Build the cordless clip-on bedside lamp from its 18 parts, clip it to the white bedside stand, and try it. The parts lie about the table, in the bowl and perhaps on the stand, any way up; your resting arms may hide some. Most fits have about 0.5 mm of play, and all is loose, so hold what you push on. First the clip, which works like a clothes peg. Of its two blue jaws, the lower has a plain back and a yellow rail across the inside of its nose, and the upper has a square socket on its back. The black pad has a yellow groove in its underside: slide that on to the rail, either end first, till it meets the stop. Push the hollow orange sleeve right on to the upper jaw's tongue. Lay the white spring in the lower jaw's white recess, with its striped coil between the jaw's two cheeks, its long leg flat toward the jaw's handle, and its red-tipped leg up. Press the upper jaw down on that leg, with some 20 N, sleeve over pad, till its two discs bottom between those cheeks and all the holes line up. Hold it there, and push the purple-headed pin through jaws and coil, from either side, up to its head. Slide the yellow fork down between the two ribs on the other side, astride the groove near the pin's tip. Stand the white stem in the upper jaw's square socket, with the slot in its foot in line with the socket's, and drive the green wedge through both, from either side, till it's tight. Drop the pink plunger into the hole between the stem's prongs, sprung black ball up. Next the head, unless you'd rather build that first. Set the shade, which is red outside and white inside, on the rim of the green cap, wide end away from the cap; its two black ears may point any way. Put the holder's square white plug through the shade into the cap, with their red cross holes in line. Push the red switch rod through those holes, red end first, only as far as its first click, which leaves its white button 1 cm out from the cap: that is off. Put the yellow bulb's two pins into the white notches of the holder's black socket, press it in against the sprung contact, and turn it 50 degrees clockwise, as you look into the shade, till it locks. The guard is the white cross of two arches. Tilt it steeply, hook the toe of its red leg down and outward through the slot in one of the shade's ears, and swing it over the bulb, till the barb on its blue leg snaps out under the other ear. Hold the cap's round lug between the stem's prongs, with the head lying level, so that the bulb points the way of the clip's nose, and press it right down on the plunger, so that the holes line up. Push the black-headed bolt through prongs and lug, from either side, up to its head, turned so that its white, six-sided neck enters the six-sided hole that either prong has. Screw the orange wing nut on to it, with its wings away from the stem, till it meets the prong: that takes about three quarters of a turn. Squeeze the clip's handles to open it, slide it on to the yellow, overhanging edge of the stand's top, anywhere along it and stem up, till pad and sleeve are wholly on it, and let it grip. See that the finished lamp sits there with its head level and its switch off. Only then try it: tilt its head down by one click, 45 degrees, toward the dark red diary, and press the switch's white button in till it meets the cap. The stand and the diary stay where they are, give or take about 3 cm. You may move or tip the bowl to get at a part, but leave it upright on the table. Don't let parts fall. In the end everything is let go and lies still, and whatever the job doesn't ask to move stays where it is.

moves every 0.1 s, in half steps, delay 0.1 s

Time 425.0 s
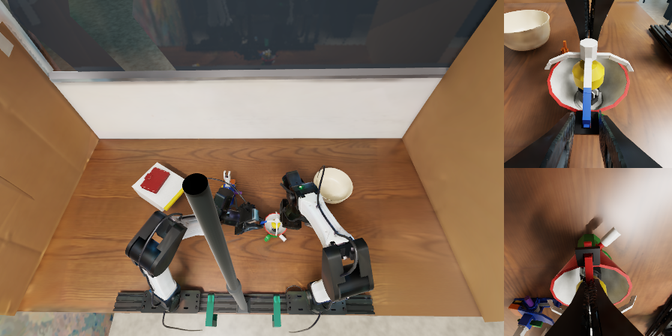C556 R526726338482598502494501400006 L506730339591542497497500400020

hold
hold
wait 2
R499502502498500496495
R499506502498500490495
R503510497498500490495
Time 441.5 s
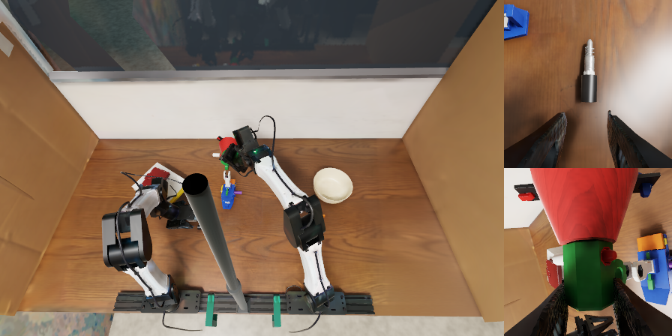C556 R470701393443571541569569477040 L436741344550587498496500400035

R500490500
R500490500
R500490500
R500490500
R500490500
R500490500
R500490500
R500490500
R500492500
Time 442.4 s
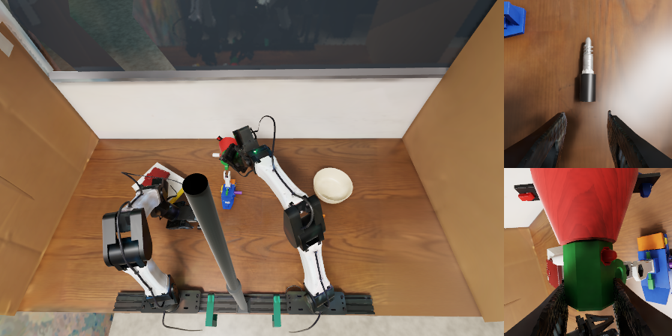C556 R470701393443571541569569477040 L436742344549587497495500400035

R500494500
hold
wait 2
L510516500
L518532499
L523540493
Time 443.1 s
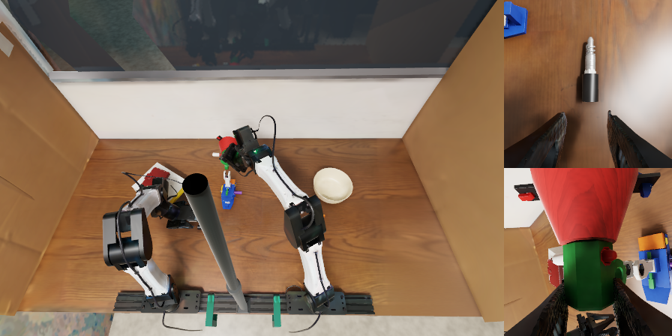C556 R470700393442571541569569477040 L437743346549587499494503400035

L523538485494498501500
L514522488494496501500
L513518490496496499500
L511518493
L512520492496496499500
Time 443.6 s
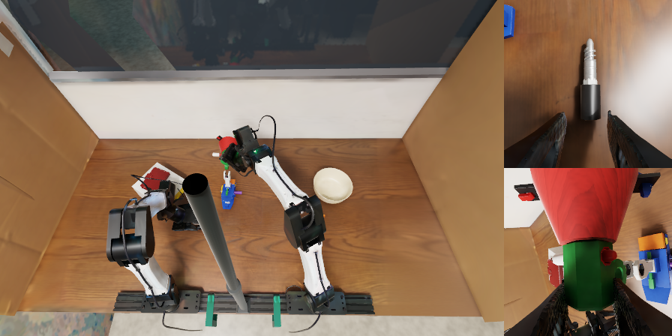C556 R470700393442571541569569477040 L440749345549587499493502400035

L512518492496496499500
L513518493496496499500
L513518493497496497500
L512514492495496496500
L508508491494496498500
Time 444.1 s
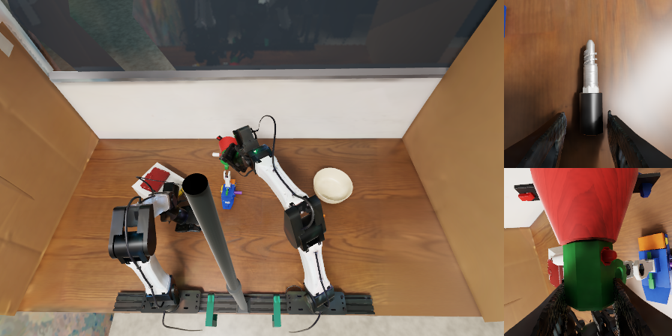C556 R470700393442571541569569477040 L442752345549587498493502400035

L506504492
L507502495
L505502494
L505502494
L504502495
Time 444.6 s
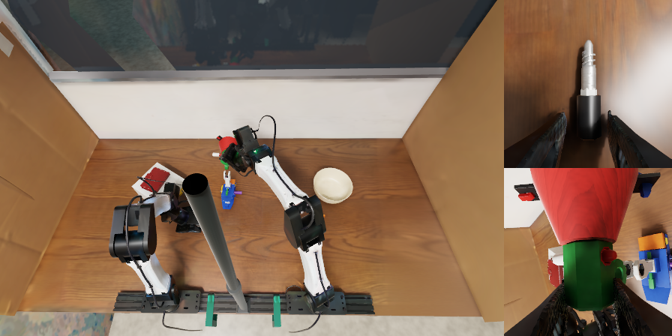C556 R470700393442571541569569477040 L442752344549587497494500400035

L504500498
hold
hold
L501500498501500498465
L500500500501500498465
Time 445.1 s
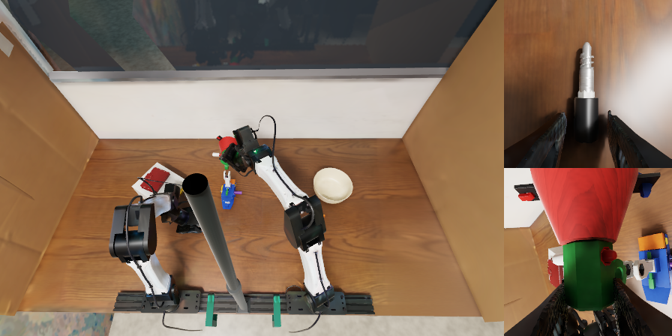C556 R470700393442571541569569477040 L442752344549587497495500400019

L500500500500500500481
L500500500500500500481
L499500502500500500481
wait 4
L497454516507500501490
L497408533514500501490
L490388548524498502490
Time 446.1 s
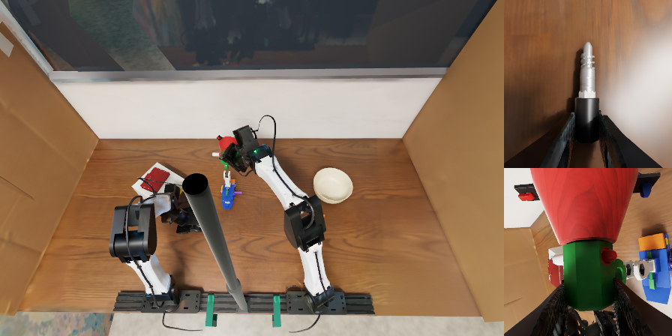C556 R470700393442571541569569477040 L443750342550586495495497400020

L484388559533496501490
L485396570544498499490
L487398590558500498490
L490402608574502498490
L491410613581502495490
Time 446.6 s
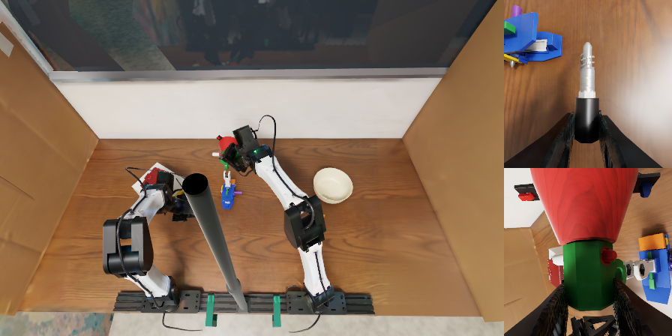C556 R470700393442571541569569477040 L442732358550584522495527404020

L493426617580502493490
L491446616576500492490
L493462607570500492490
L492478596560500492490
L506502566542502493490
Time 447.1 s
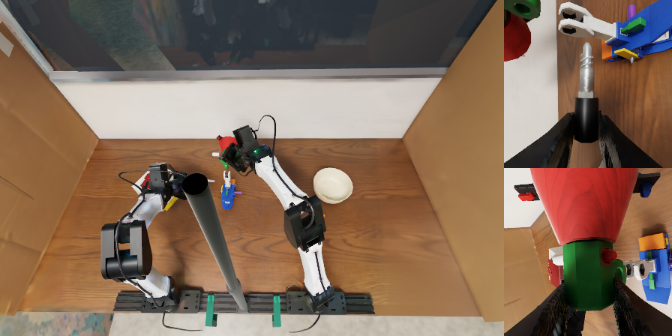C556 R470700393442571541569569477040 L441719387553553566494580441020

L516508547530504491490
L525516523516502493490
L528520510507500495490
L524516502
L510508500
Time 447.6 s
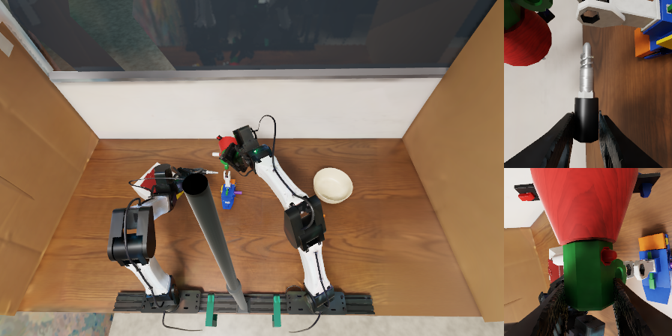C556 R470700393442571541569569477040 L445722393557540572495589454020

L497502503
L495500503
L496498505
L496498505
L497500503
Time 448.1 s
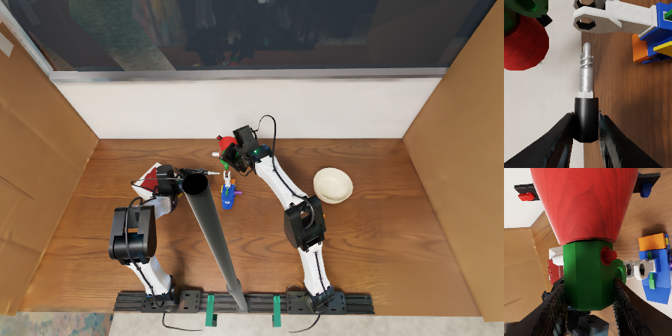C556 R470700393442571541569569477040 L445722393556540572496588454020

hold
hold
hold
hold
hold
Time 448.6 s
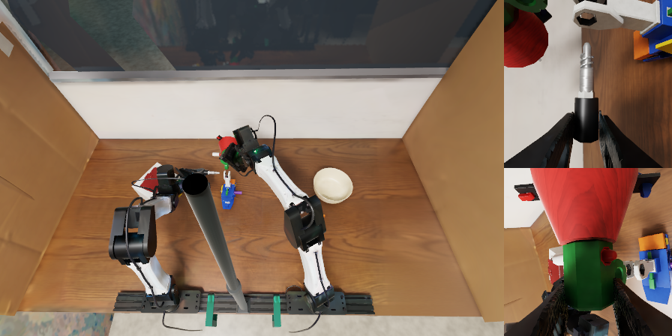C556 R470700393442571541569569477040 L445722394555541573497588453020

R500508497
R500514497500498500490
R501518496
R502526491498496499490
R502536488496496499490
R503546484494494498490
R504546485493496497490
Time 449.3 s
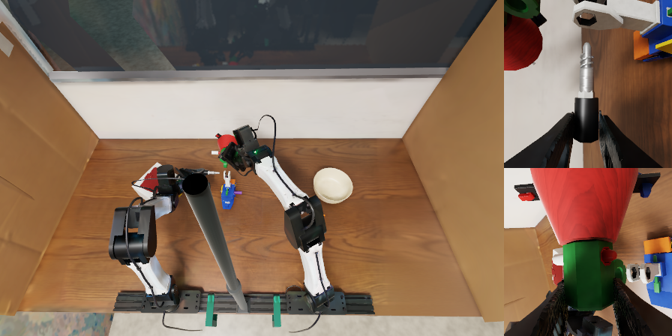C556 R469699394441568543567571480040 L445722394555541573497588453020

R504540485493496497490
R504532488494496498490
R504530488495496496490
R504532488495498496490
R506532489495498496490
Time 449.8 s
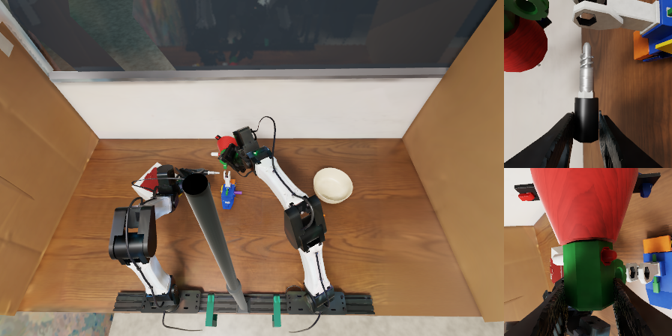C556 R469701393440568542568571481040 L445722394555541573497588453020

R505526491494498498490
R502514494
R501506498
R503506500
R502504501
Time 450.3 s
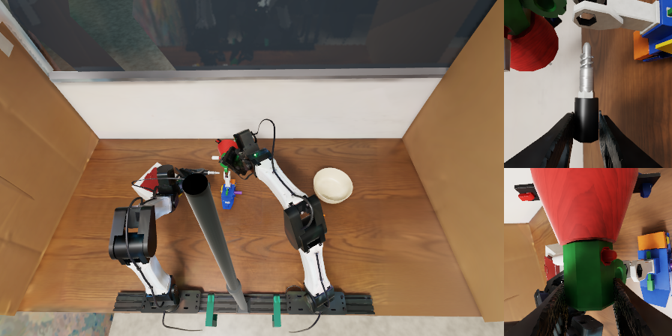C556 R469704392440570540569570480040 L445722394555541573497588453020

R502504501
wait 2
R505504504
R507504503500504500490
R503508500
R500510497
R498506499
R500502500
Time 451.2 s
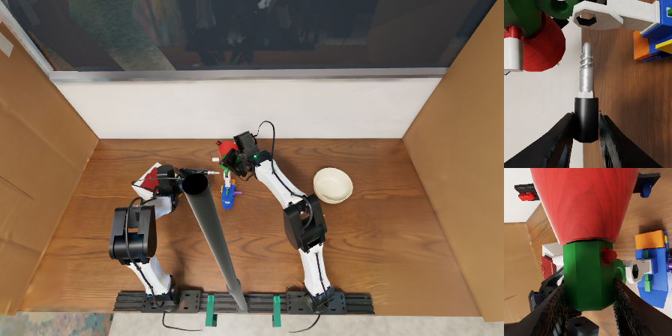C556 R470707392441570539569570480040 L445722394555541573497588453020

R503500500
R503500500
R503496500
R502494501
R502494501
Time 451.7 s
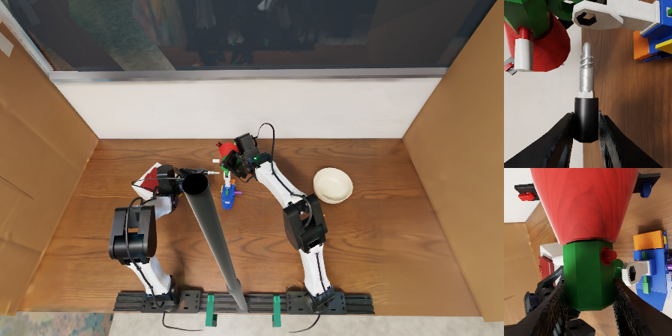C556 R470708391440570539569570480040 L445722394555541573497588453020

R502492501
R502492501
R502492501
R502494501
R502494501
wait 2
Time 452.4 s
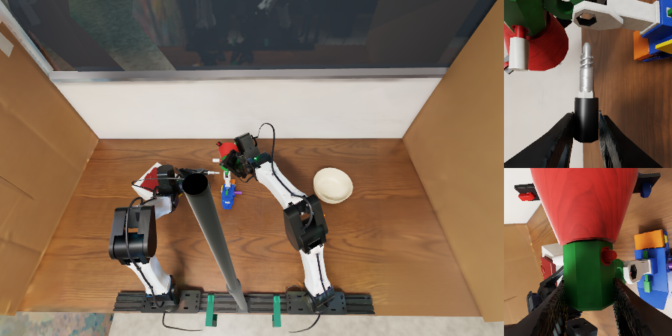C556 R470707391441570540568570479040 L445722394555541573497588453020

hold
hold
R500506500
R501512498
R501518496
R501520496500498500490
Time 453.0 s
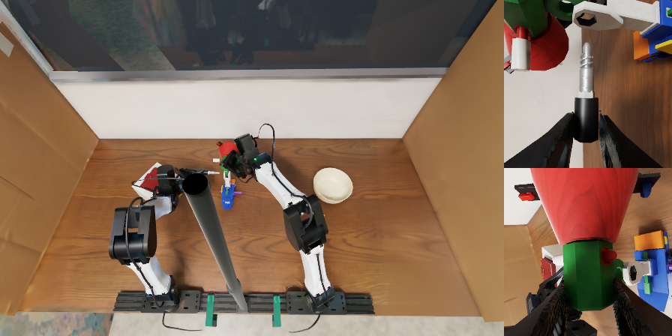C556 R470708391441569541568570479040 L445722394555541573497588453020

R501522496
R501522496
R501522493494498498490
R502520491493498497490
R503522490493498497490
